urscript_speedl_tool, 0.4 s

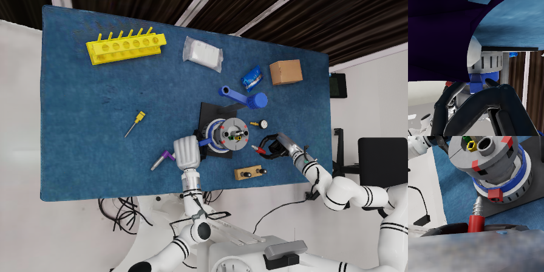R 612 847 12, -72 68 -15, 29 49 83, 19, tips -10 99 115, -28 115 144, -26 72 85, -38 80 64, -56 81 57. L 415 911 42, 91 26 33, -34 -2 94, 29, tips 24 95 112, 48 125 137, 41 79 83, 54 82 67, 68 86 54. Camera 967, 42 91 6, 91 -42 0

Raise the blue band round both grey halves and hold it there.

speedl(in_tool([0.000, 0.000, 0.000, 0.00, 0.00, 0.00]), a=5) # right
rq_move(255) # right
set_thumb([0.000, 0.000, 0.000]) # right
set_index([0.000, 0.000, 0.000]) # right
set_middle([0.000, 0.000, 0.000]) # right
set_ring([0.000, 0.000, 0.000]) # right
set_little([0.000, 0.000, 0.000]) # right
speedl(in_tool([0.001, 0.001, -0.003, 0.00, 0.00, -0.01]), a=5) # left
rq_move(255) # left
set_thumb([-0.005, 0.006, -0.011]) # left
set_index([-0.002, -0.015, -0.004]) # left
set_middle([0.000, 0.000, 0.000]) # left
set_ring([0.000, 0.000, 0.000]) # left
set_little([0.000, 0.000, 0.000]) # left
